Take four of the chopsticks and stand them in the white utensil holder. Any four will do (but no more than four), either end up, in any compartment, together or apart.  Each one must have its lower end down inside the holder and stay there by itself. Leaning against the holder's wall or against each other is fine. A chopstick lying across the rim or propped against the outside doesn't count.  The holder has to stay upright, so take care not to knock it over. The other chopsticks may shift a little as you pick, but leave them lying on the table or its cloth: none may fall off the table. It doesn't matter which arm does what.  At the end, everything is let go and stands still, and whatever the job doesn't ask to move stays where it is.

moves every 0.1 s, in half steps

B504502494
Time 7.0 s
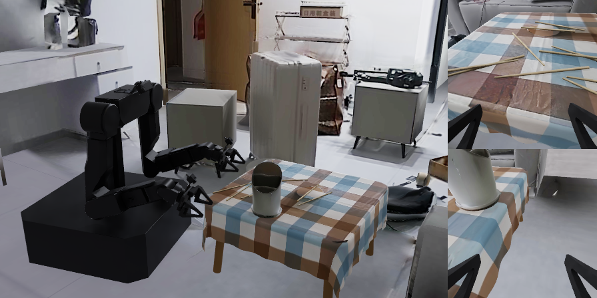C519 R485698638589536471468503405099e372710664 L521697743588535468466501406099e415710792

B507504489
B510505484
B512507483
B513507481
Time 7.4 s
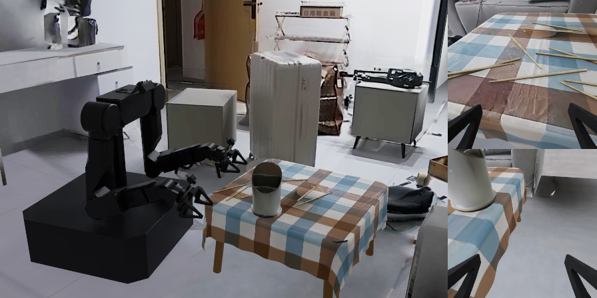C519 R485698636588536469466503406100e372710664 L523697740587535466464501407099e418710791

B514508481
B514508480
B514508480
B514508481
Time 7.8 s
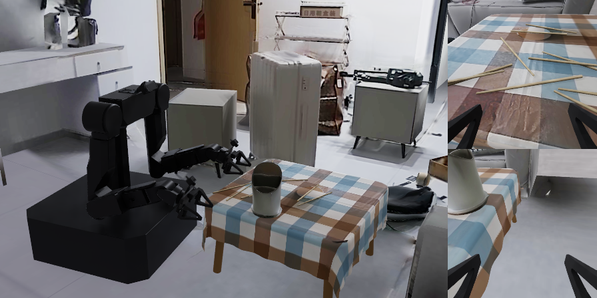C519 R485698632587536466462503407100e373710665 L527697735586535463460501408099e424710790

B513507481
B513507481
B513507481
B513508481
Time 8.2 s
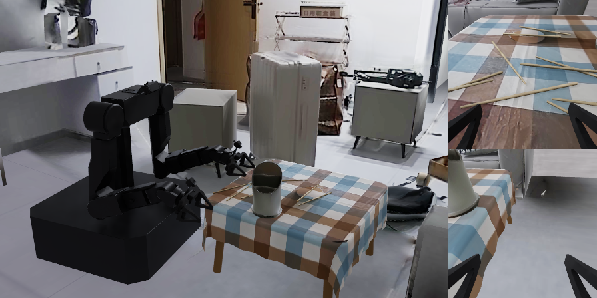C519 R485698628586536463459503409100e374710665 L530697729585535460457501410099e429710788

B514508481
B514508481
B514508481
B513508481
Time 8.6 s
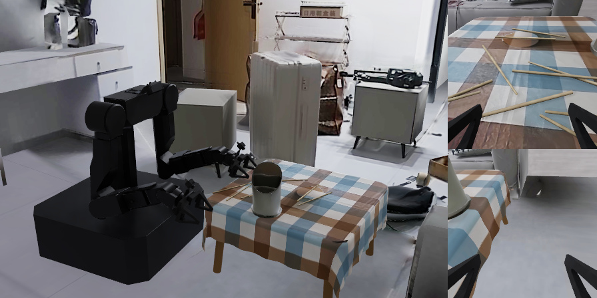C519 R484698624584536459455503411100e375710666 L534697723583535457453501412099e435710787

B513508481
B513508481
B513508480
B514508480
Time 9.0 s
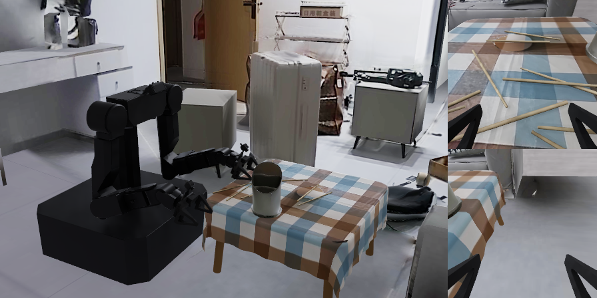C519 R484698621582536456452503412100e376710666 L537697718581535453450501413099e441710785

B514508481
B514508481
B513508481
B513508481
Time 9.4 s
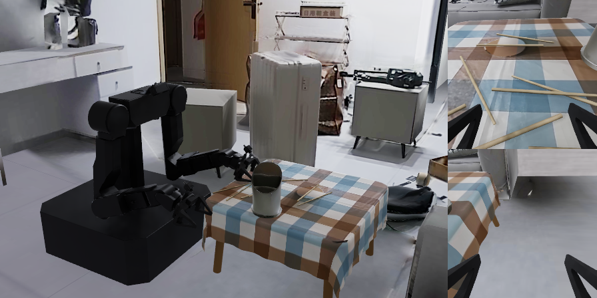C519 R483698617581536453449503414100e377710667 L540697712579535450447501415099e446710783

B513507481
B513507481
B510506486
B507504492
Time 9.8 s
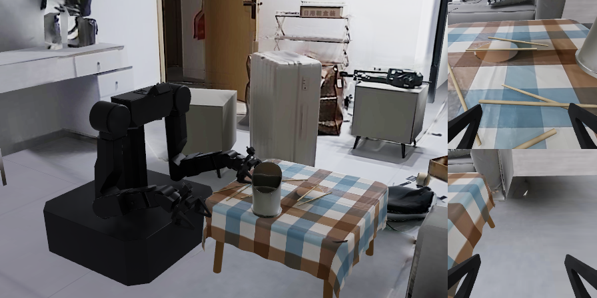C519 R482698613579536450446503416100e378710667 L542697707578535448444501417099e451710780

hold
hold
hold
hold
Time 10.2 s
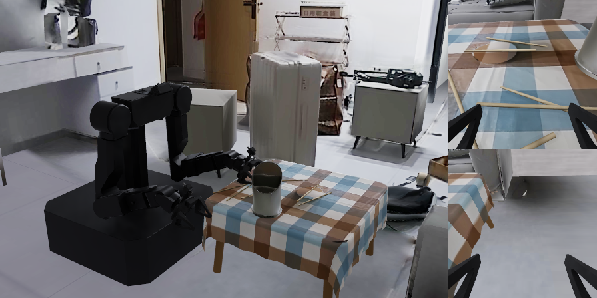C519 R482698613579536450445503416100e378710667 L543697706577535447443501418099e453710780

L513486506501498502460
L526470512502498506460
L547448515502490515460
L564436523506484520470
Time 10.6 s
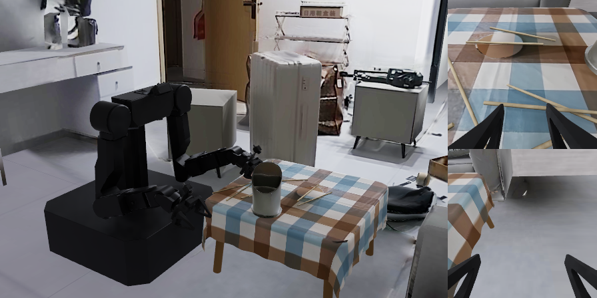C519 R482698613579536450445503416100e378710667 L547695708574548453447497415043e459709776

L561436518504484521486
L555450520506482525500
L554466522507482526500
L558470520508482528500
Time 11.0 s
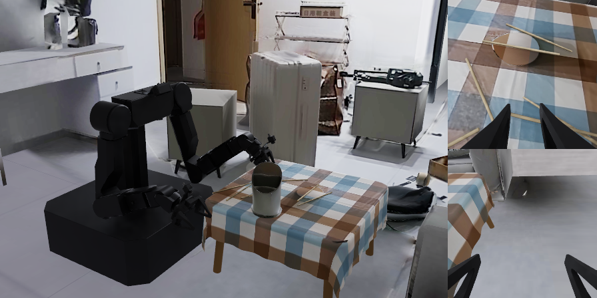C519 R482698613579536450445503416100e378710667 L556687711567565463459491409033e475706767

L560480524509480530500
L562482522509480530500
L561488525510482531500
R497506502 L558490527510482534500e744258717
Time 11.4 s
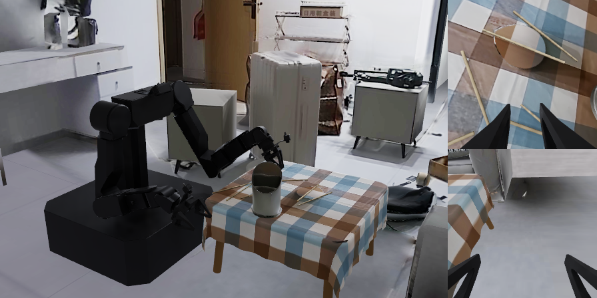C519 R482698612579535449445503416100e378710667 L564685709552578465471478407033e496693769

L572492568537480531500e717244677
L574504574535474537500e646282582
L570506553527478528500
L551508524514484529500
